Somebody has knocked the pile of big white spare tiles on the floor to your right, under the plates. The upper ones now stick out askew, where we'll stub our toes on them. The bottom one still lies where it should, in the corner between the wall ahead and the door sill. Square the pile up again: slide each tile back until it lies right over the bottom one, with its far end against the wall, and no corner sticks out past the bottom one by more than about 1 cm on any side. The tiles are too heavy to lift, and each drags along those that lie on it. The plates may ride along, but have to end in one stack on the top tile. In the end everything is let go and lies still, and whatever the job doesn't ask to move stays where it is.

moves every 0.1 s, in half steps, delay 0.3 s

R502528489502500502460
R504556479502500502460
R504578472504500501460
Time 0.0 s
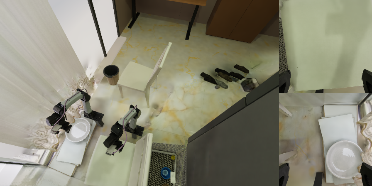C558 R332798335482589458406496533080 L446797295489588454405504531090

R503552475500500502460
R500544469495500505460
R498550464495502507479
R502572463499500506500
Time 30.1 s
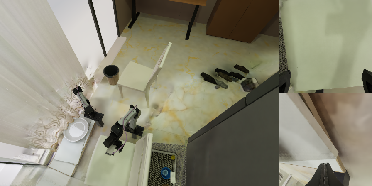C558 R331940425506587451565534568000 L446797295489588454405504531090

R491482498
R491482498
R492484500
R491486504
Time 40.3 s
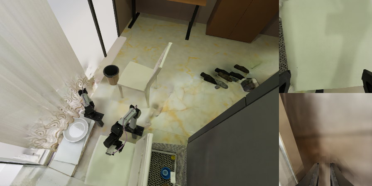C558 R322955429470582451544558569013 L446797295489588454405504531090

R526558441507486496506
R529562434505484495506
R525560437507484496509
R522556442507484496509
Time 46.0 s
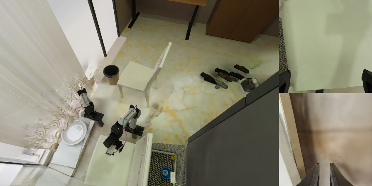C558 R323953424469581450532558575012 L446797295489588454405504531090

R493508485507492505500
R492506490507496505500
R494504493
R498504492
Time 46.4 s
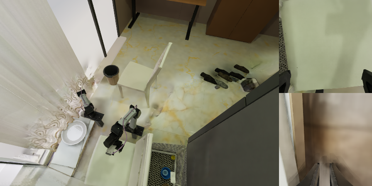C558 R323955420471582451521556580012 L446797295489588454405504531090

R500506492
R500508490
R502512489
R502514489
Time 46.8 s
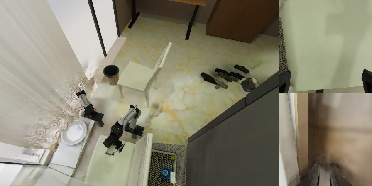C558 R322955419470582452521555581012 L446797295489588454405504531090

R502516491
R504520491
R502522491
R503524493
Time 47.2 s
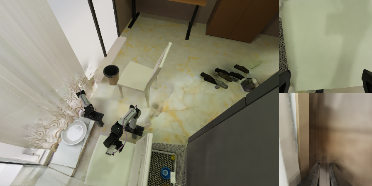C558 R322955419469582452521556580011 L446797295489588454405504531090

R505524493
R506524490
R508524488
R508524488
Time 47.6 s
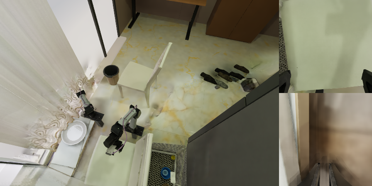C558 R322955419468581451521556580011 L446797295489588454405504531090

R508524488
R508524488
R508524488
R508522488
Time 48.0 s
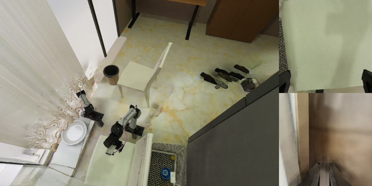C558 R322955419468581451522557579011 L446797295489588454405504531090

R508524488
R508524490503496497500
R506524490504496499500
R508524488504496499500
R508524490506496499500
R508524490506496499500
R522530477503494495500
R533536464500492492500
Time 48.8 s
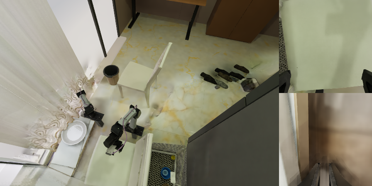C558 R321955418468580450522558578010 L446797295489588454405504531090

R542542456501490487500
R546550449505486487500
R552554446507482484507
R555556441509482484507
R548552449509482484510
R548552449511484483508
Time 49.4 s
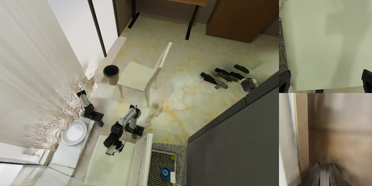C558 R321955418467579449522560577010 L446797295489588454405504531090

R548552449511484483511
R548550449511482483510
R548550449511482483512
R549552451511480483510
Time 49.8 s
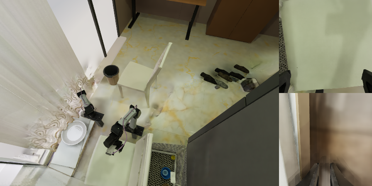C558 R321955418466579448522560577014 L446797295489588454405504531090

R547550451510480481513
R547550451513480483511
R547550451513480483513
R547552453513478485511
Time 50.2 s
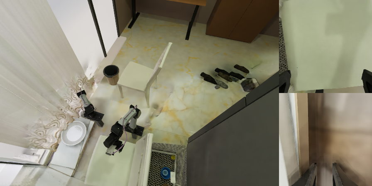C558 R321955417465578448523561576020 L446797295489588454405504531090

R547550453513478485513
R547550453513476485511
R547550453515476484513
R548550455515476484511
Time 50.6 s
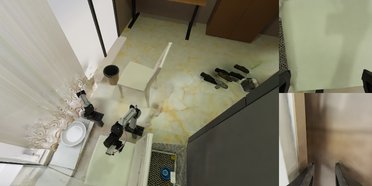C558 R321954417465578448524561576027 L446797295489588454405504531090

R548550455513478485513
R546550455513478485511
R546550455513480485513
R546550457513480485511
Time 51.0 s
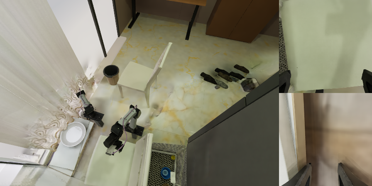C558 R321953416466579448523560576034 L446797295489588454405504531090

R546550457513480485513
R546550459513480485511
R545550460513482483513
R545552462513482483510
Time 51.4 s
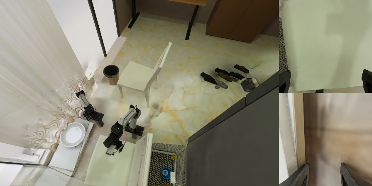C558 R320953415466579449522560577040 L446797295489588454405504531090

R545552462513484483512
R545552460512484481510
R545552460512484481513
R543552462512484481510
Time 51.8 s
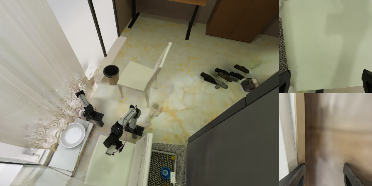C558 R320952415466579449521560577047 L446797295489588454405504531090

R545552460510486481512
R543550464511486483510
R541550463511486483513
R541550464510488481511
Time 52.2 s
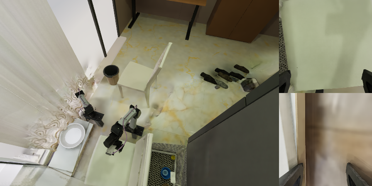C558 R320952414466579449520559578055 L446797295489588454405504531090

R541550464512488481513
R542552466512488481509
R540552469512488481509
R540554469512488481507
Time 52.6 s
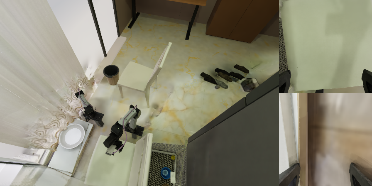C558 R320951413466579448519559578064 L446797295489588454405504531090

R540552469512488481510
R542552466512488481509
R540552467512488481509
R500500500500500500507
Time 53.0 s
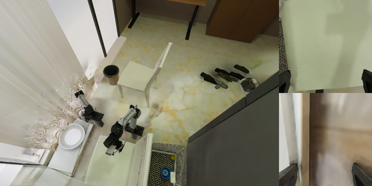C558 R320951413466579449519559578068 L446797295489588454405504531090

R500500500
R503506493
R503506495
R504502501
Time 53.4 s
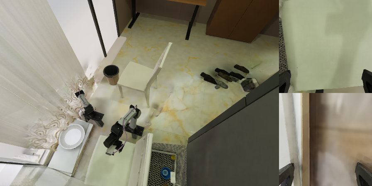C558 R320950414464578449520560577077 L446797295489588454405504531090

R506500507
R514498507497510488500
R522498508492522481500
R528500504488534472500
R533502499487540468500
R535502490484542465500
R534502487484544465500
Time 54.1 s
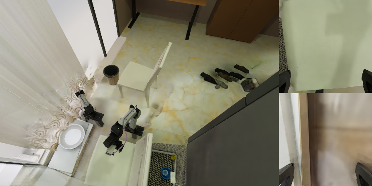C558 R322950415464578450531561572077 L446797295489588454405504531090

R528502490487544466500
R523502493487544468500
R522502495487546468500
R522500495487546470500
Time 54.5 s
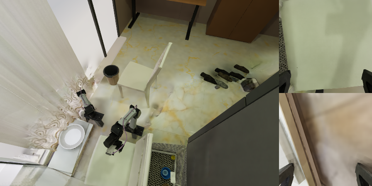C558 R326950412466579450552560560077 L446797295489588454405504531090

R521498493489546468500
R520498490487546468500
R513498495493534477500
R506502501497522486500
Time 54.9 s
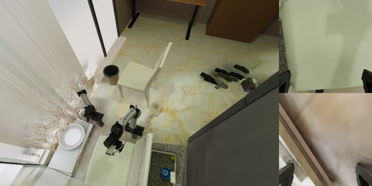C558 R329950410467581451572555542077 L446797295489588454405504531090

R502504500500512492500
R500506500501506496500
R500506498
R500504498
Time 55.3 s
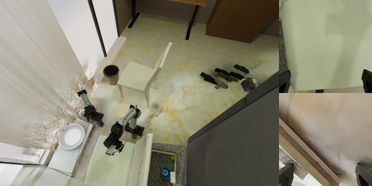C558 R330950409468581452581550530077 L446797295489588454405504531090

R500504498
R500506498
R500508498
R500510498
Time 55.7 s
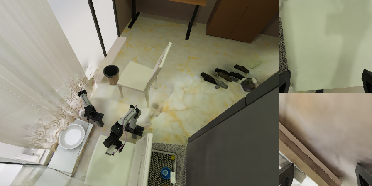C558 R330951409467582453582549528077 L446797295489588454405504531090

R500514498
R502514498
R502514498
R502514498
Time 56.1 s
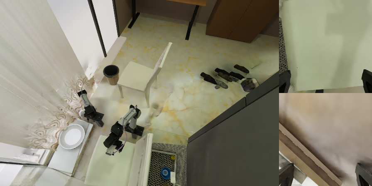C558 R330951409467582452583549527077 L446797295489588454405504531090

R502514498
R502514498
R502514498
R502514498
R502514498
R502514498
R502514498504496499500
R502514498504496499500
R502514498504496499500
R502514498504496499500
R510518492508494498500
R517522484510492498500
